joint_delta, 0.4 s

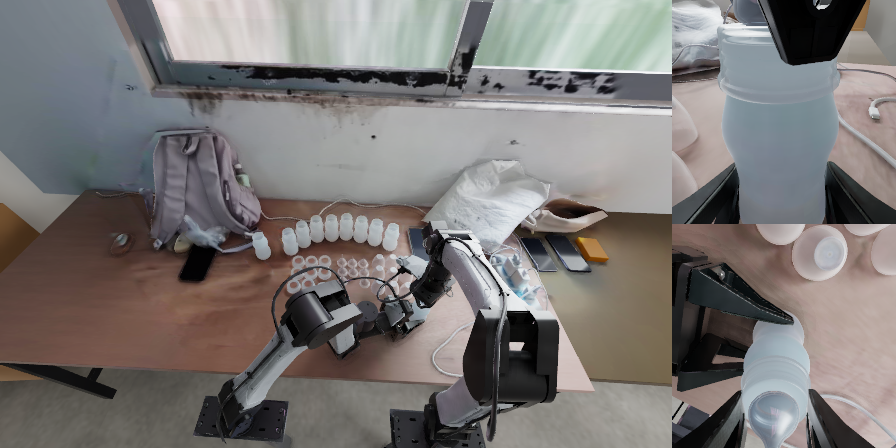R joints 2 92 73 -71 0 -39, 276 -219 114, -1 0 -100, 66 -75 -1, 38. L joints -53 137 49 83 17 1, 273 -211 35, 34 -94 -8, -94 -34 0, 49. Camera -87 -3 799, 67 4 -74, 6 -100 0

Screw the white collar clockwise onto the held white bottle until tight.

R500506497504499743495 L500500500500500500458
